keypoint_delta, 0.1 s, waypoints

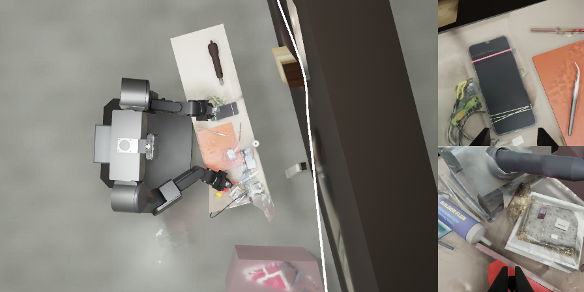R 123 1957 -209, 73 59 -34, -40 -3 -92, 5. L 23 1834 168, 58 81 -3, -5 0 -100, 31. Base. Camera 2005, 3 100 0, 100 -3 0

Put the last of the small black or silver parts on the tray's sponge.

R506500487495494480495496491 L501500499500500497500500506 B499500500
